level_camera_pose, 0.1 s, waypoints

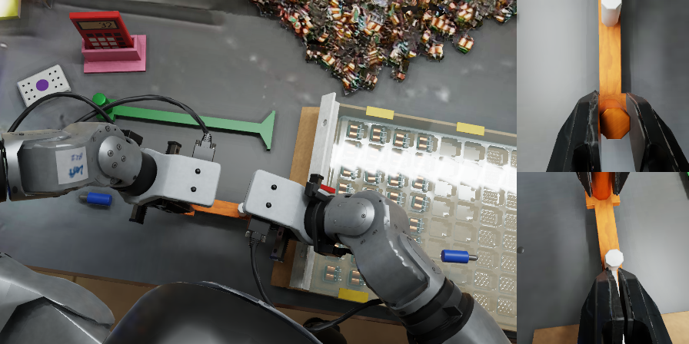R -3 666 106, -68 71 18, 28 2 96, 3. L -85 667 123, 45 89 -10, -19 -1 -98, 18. Camera 724, 0 97 23, 100 0 0
R499667277432571518528502596003 L479667281545589490481499402018

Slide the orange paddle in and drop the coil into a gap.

R499667277433572518528502596004 L479667281544589491481500402000
